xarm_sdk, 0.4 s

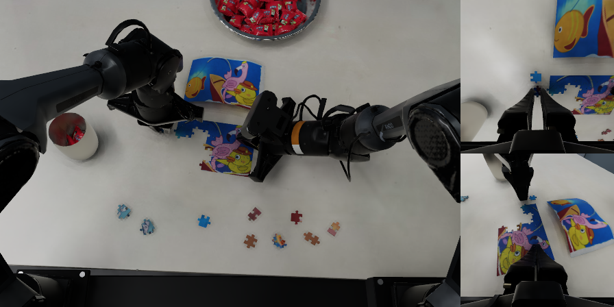R 294 -26 13, 27 67 -69, 92 -38 -1, 0. L 313 128 20, 0 0 -100, -13 -99 0, 12. Camera -1 -4 704, 36 1 -93, 2 -100 0
right.set_servo_cartesian([293.7, -26.4, 12.8, -179.1, -46.3, 67.0])
right.set_gripper_position(0)
left.set_servo_cartesian([313.3, 128.2, 20.4, 179.9, -0.2, -7.3])
left.set_gripper_position(100)

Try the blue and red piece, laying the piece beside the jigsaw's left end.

right.set_servo_cartesian([291.9, -30.3, 9.1, -179.1, -45.0, 66.6])
left.set_servo_cartesian([307.4, 132.0, 12.8, 180.2, 1.2, -7.2])
left.set_gripper_position(0)
